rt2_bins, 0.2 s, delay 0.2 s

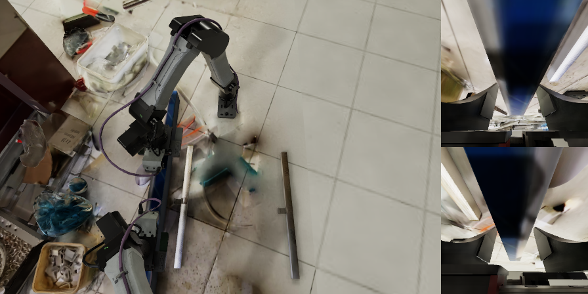R 210 -194 40, 0 0 -100, 100 -1 0, 83. L 217 207 40, -1 0 -100, -100 1 1, 83. Camera 1 162 886, 2 -37 -93, -100 -5 0

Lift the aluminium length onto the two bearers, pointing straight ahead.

0 127 128 128 127 130 130 132 127 128 127 129 129 128 132
